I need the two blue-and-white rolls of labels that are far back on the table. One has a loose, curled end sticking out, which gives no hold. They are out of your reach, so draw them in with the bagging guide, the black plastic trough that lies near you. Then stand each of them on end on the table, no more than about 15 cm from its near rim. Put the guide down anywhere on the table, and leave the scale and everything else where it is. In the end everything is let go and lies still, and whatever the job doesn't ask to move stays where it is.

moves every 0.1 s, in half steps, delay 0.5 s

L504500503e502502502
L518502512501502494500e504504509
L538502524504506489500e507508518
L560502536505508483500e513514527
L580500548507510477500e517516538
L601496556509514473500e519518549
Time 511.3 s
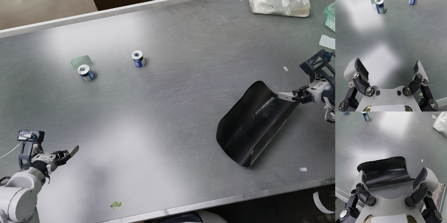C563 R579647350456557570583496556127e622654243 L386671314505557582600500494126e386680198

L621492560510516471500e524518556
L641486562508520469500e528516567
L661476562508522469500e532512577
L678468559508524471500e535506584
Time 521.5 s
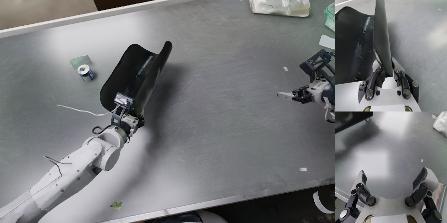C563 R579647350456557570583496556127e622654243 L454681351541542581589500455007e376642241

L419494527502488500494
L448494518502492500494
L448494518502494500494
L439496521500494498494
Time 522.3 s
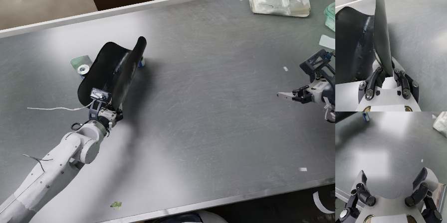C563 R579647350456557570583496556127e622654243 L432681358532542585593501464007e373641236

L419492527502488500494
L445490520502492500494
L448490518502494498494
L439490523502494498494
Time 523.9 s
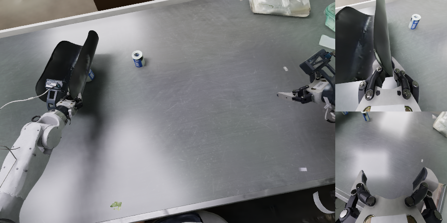C563 R579647350456557570583496556127e622654243 L386682372516543589598501482007e373640237

L460490515502496500494
L465490514502494500494
L477492512
L482492509
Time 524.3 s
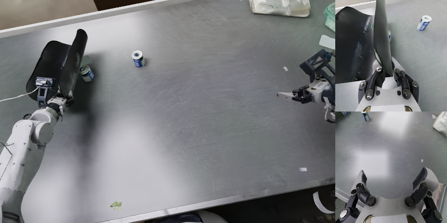C563 R579647350456557570583496556127e622654243 L375682376511543590599501487007e375640240

L484490507502498500494
L484490507
L486490508502498498494
L486492508
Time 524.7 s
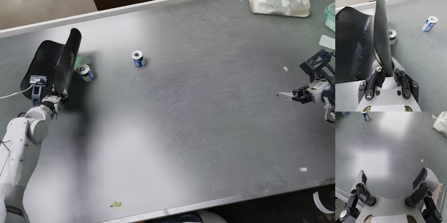C563 R579647350456557570583496556127e622654243 L368682378509543590599501489007e377640244

L487490506
L493490505
L495490503
L499490504
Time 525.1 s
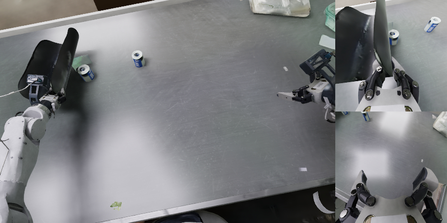C563 R579647350456557570583496556127e622654243 L365682379508543590600501490007e379640245

L499490504
L501490504
L501490504
L500494502
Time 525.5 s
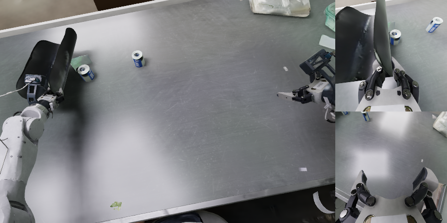C563 R579647350456557570583496556127e622654243 L363682379508543590600500491007e379640246

hold
hold
hold
L496528497
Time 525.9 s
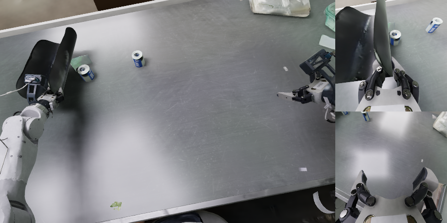C563 R579647350456557570583496556127e622654243 L363682380508542590600500491007e380640247

L493558493502498500494
L496556491
L500556490
L503556493498502498494
L512560492496506497494
L515550495498506500494
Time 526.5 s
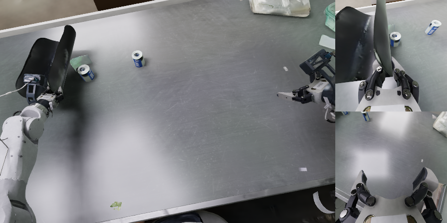C563 R579647350456557570583496556127e622654243 L363682380508540591600500491007e380641247

L525528499500508502494
L533518500498512502494
L543514500498516502494
L549512501498516502494
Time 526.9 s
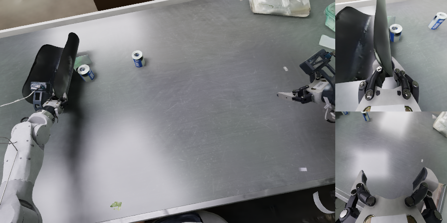C563 R579647350456557570583496556127e622654243 L364693379509540591600499490007e382645248

L551508502498516500494
L551504502500516500494
L551504500500518502494
L551504498498518502494
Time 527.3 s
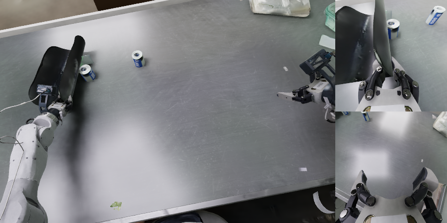C563 R579647350456557570583496556127e622654243 L367697379513540591599499486007e384647249

L553504498498518500494
L551504498500518500494
L550506495500518502494
L548504493498518502494
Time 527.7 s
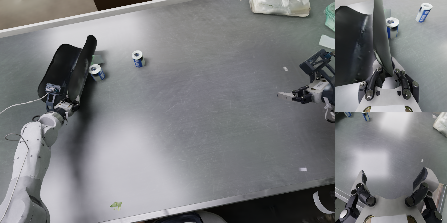C563 R579647350456557570583496556127e622654243 L376698379523540589597499475007e385648250

L547504491498516500494
L549504491500518500494
L547504489500518502494
L545506488500516502494
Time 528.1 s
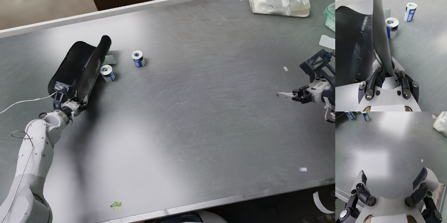C563 R579647350456557570583496556127e622654243 L386698379534540585593499463007e386648252

L543504488500516500494
L541504488498516500494
L539504487498514502494
L535504486500514502494
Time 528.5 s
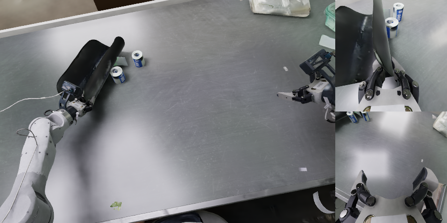C563 R579647350456557570583496556127e622654243 L396698377545540580587499451007e388647253

L538506485500516502494
L535506486498516502494
L538504485498516500494
L536506483500514500494
